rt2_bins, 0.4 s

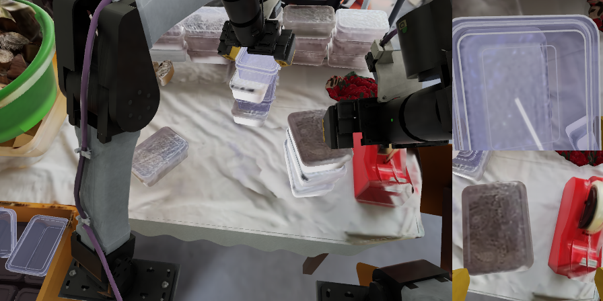R 226 -171 213, 56 10 -82, 16 -99 0, 92. L 439 5 176, 32 -22 -92, -28 -95 13, 93. Camera -85 -8 566, 57 12 -81, 12 -99 -5

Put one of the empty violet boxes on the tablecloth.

0 128 127 128 128 128 128 0 129 128 124 142 125 133 0
